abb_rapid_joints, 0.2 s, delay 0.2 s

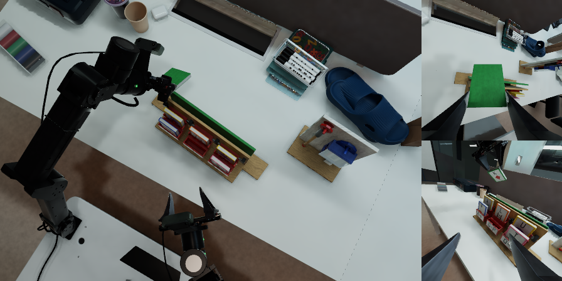R joints 60 82 24 54 21 -13, 256 10 164, 77 63 -10, 63 -74 24, 82. L joints -9 113 132 -73 14 -20, 470 189 275, 51 -33 -79, 2 -92 40, 63. Camera 248 -73 1126, 17 10 -98, 48 -87 0
T_ROB_R: MoveAbsJ [60.3,82.0,23.7,53.5,21.3,-13.4], vmax, fine, tool0;
T_ROB_R: g_MoveTo 82.1;
T_ROB_L: MoveAbsJ [-9.1,112.7,132.0,-72.6,14.0,-20.1], vmax, fine, tool0;
T_ROB_L: g_MoveTo 63.0;

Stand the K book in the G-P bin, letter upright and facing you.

T_ROB_R: MoveAbsJ [65.0,88.8,26.9,58.1,34.7,-16.6], vmax, fine, tool0;
T_ROB_R: g_MoveTo 82.8;
T_ROB_L: MoveAbsJ [-14.5,113.8,138.2,-84.3,15.1,-28.5], vmax, fine, tool0;
T_ROB_L: g_MoveTo 50.5;
